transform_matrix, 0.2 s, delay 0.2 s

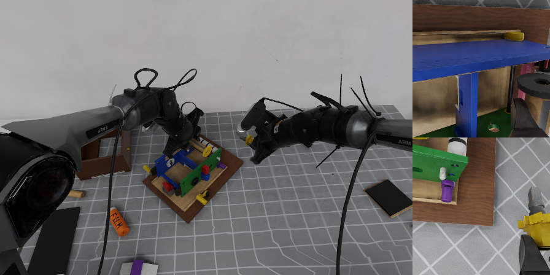R 408 -83 118, 48 29 -83, 76 -61 23, 17. L 422 88 111, 30 -28 -91, 68 -60 41, 19. Camera 11 38 597, 66 2 -75, 0 -100 -3
right matrix: 0.442 0.755 0.484 0.408 0.734 -0.614 0.288 -0.083 0.515 0.228 -0.826 0.118; gripper: 0.017
left matrix: 0.664 0.683 0.304 0.422 0.748 -0.603 -0.278 0.088 -0.007 0.412 -0.911 0.111; gripper: 0.019

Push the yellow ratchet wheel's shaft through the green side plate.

right matrix: 0.397 0.755 0.522 0.373 0.664 -0.629 0.404 -0.036 0.634 0.186 -0.751 0.125; gripper: 0.000
left matrix: 0.664 0.684 0.303 0.422 0.748 -0.603 -0.278 0.088 -0.007 0.412 -0.911 0.111; gripper: 0.000
